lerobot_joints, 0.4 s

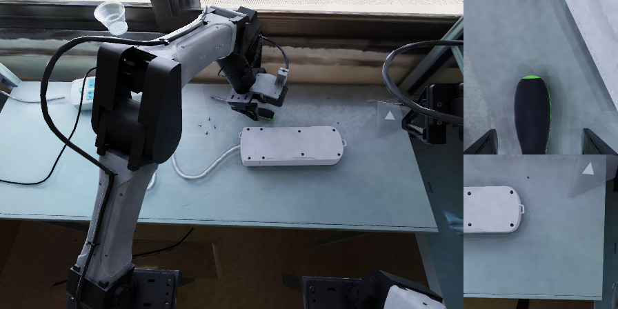R joints -17 69 81 -78 -8 -17, 248 -279 263, 42 1 -91, 3 -100 0, 98. L joints -24 142 122 -64 26 87, 430 -38 35, -9 -43 -90, -93 36 -8, 54. Camera 55 6 554, 42 4 -91, 4 -100 -2
{"right_j1.pos": -16.5, "right_j2.pos": 69.5, "right_j3.pos": 80.8, "right_j4.pos": -77.9, "right_j5.pos": -7.7, "right_j6.pos": -16.6, "right_grip.pos": 100, "left_j1.pos": -23.6, "left_j2.pos": 142.4, "left_j3.pos": 121.7, "left_j4.pos": -63.7, "left_j5.pos": 25.7, "left_j6.pos": 87.4, "left_grip.pos": 55}

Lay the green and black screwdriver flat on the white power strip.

{"right_j1.pos": -16.5, "right_j2.pos": 69.5, "right_j3.pos": 80.8, "right_j4.pos": -77.9, "right_j5.pos": -7.7, "right_j6.pos": -16.6, "right_grip.pos": 100, "left_j1.pos": -24.4, "left_j2.pos": 142.6, "left_j3.pos": 118.8, "left_j4.pos": -58.5, "left_j5.pos": 24.6, "left_j6.pos": 85.6, "left_grip.pos": 54}
